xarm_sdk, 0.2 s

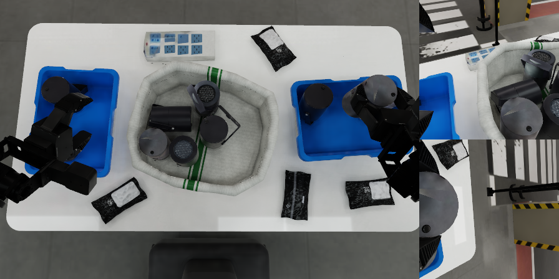R 533 -380 231, 85 -6 -53, -8 -100 -1, 76. L 471 271 227, 67 -31 -68, -62 26 -74, 94. Camera 300 8 874, 17 -1 -99, 1 -100 1
right.set_servo_cartesian([533.0, -380.3, 231.3, -179.4, -58.2, -4.9])
right.set_gripper_position(683)
left.set_servo_cartesian([471.5, 271.4, 226.8, -132.6, -1.1, -114.2])
left.set_gripper_position(850)

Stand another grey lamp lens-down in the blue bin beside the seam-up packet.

right.set_servo_cartesian([532.9, -386.0, 194.7, -179.9, -56.9, -5.9])
right.set_gripper_position(312)
left.set_servo_cartesian([469.2, 278.3, 222.5, -133.1, -0.8, -113.8])
left.set_gripper_position(848)
